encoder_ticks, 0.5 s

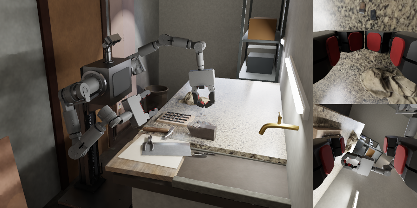R joints 109 -79 71 121 84 -69 23, 284 26 147, 7 100 -7, -45 9 89, 106. L joints 153 -83 -101 -34 13 -74 -90, 587 340 29, 15 -1 -99, -99 5 -15, 1. Camera 936 -1679 798, -32 88 -34, 94 34 0
3288,1147,2860,3426,3003,1263,2310,106,3793,1106,896,1656,2193,1209,1024,1

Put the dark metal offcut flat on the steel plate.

3260,1112,2810,3441,2943,1293,2378,106,3803,1100,897,1654,2193,1221,1020,0
